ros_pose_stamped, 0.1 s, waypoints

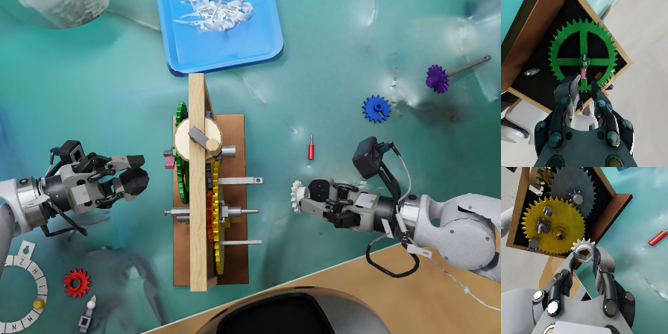R 301 -114 107, 50 82 -29, 45 -53 -72, 32. L 421 130 150, 6 -97 -22, 69 -12 72, 17. Camera 233 5 946, 17 -5 -98, -30 -96 0
right_pose: {position: {x: 0.3011, y: -0.1139, z: 0.1071}, orientation: {x: -0.799, y: -0.068, z: -0.352, w: 0.482}}
right_gripper: {position: 0.0315}
left_pose: {position: {x: 0.4212, y: 0.1302, z: 0.1498}, orientation: {x: 0.717, y: 0.306, z: -0.212, w: 0.589}}
left_gripper: {position: 0.0172}

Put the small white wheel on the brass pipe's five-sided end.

right_pose: {position: {x: 0.2952, y: -0.0818, z: 0.1140}, orientation: {x: -0.724, y: -0.064, z: -0.388, w: 0.568}}
right_gripper: {position: 0.0000}
left_pose: {position: {x: 0.4214, y: 0.1304, z: 0.1498}, orientation: {x: 0.718, y: 0.308, z: -0.210, w: 0.588}}
left_gripper: {position: 0.0168}
